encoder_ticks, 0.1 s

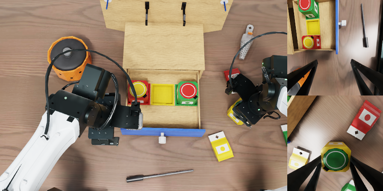R joints -4 94 50 -39 -9 -47, 292 -246 48, 15 14 -98, 68 -74 0, 60. L joints -22 75 52 -53 14 71, 227 121 137, 13 -31 -94, -99 2 -15, 82. Camera 11 34 915, 35 2 -94, 1 -100 -2
2007,3115,2622,1609,1945,1517,60,1800,2904,2635,1448,2207,2853,82

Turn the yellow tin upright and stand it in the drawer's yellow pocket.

2007,3113,2627,1606,1945,1516,19,1800,2904,2635,1448,2207,2853,82
